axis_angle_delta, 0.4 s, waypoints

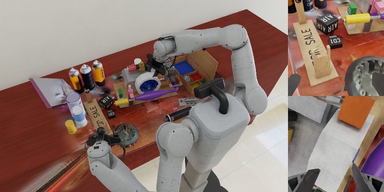R 490 15 216, 31 11 -95, -93 -17 -32, 41. L 259 401 195, 75 -33 -57, -39 -92 3, 82. Camera -363 525 1178, 57 -31 -76, -48 -88 0

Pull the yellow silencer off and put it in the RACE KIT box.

right position: -2.8 8.0 0.9; rotation: 0.34 -0.35 0.87 8.7; gripper: 4.2
